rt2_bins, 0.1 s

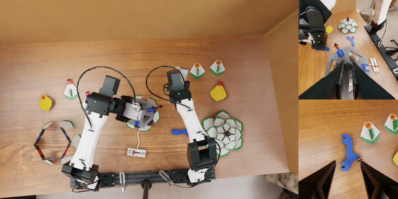R 482 -203 71, 44 -22 -87, -28 -95 10, 56. L 323 0 254, -20 -72 -66, -96 28 -2, 16. Camera 271 -28 1115, 12 -2 -99, -4 -100 1

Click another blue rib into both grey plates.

0 128 128 128 128 128 128 106 128 128 128 128 128 128 255
